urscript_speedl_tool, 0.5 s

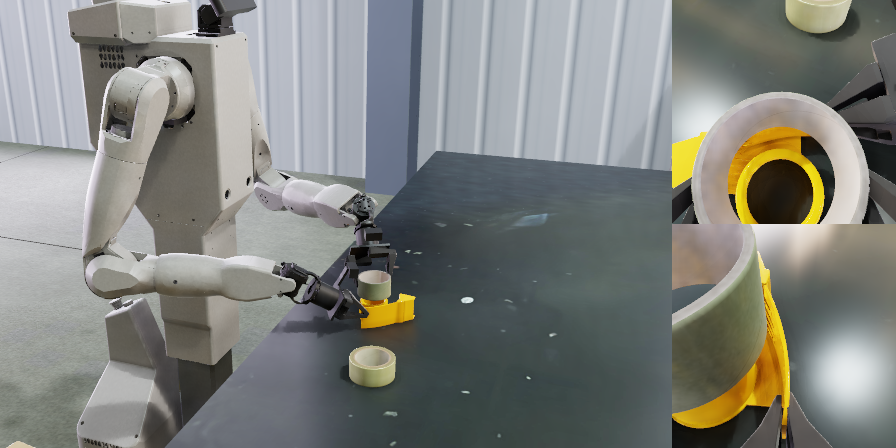R 69 844 1662, 85 51 16, 18 1 -98, 3. L 96 786 1728, 11 63 -77, -99 0 -14, 84. Camera 885, 0 34 94, 100 0 0

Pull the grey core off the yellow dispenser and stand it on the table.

speedl(in_tool([0.000, 0.000, 0.000, 0.00, 0.00, 0.00]), a=5) # right
rq_move(255) # right
speedl(in_tool([-0.002, -0.001, -0.001, 0.01, 0.00, 0.01]), a=5) # left
rq_move(56) # left
